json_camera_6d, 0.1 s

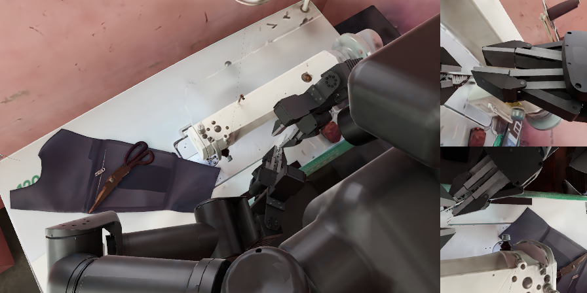R 147 -23 750, -40 49 77, -51 -82 26, 26. L 136 19 782, 25 -72 64, 91 40 10, 10. Camera 939, 0 -29 -96
{"right": {"position": [0.147, -0.023, 0.750], "rotation": [-0.759, 0.291, -0.582, -0.511, -0.820, 0.257], "gripper": 0.026}, "left": {"position": [0.136, 0.019, 0.782], "rotation": [0.327, -0.564, -0.758, 0.912, 0.397, 0.098], "gripper": 0.010}}

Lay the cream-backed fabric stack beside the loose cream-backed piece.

{"right": {"position": [0.172, -0.033, 0.752], "rotation": [-0.759, 0.291, -0.583, -0.511, -0.821, 0.255], "gripper": 0.027}, "left": {"position": [0.134, 0.020, 0.782], "rotation": [0.326, -0.567, -0.756, 0.913, 0.395, 0.098], "gripper": 0.000}}
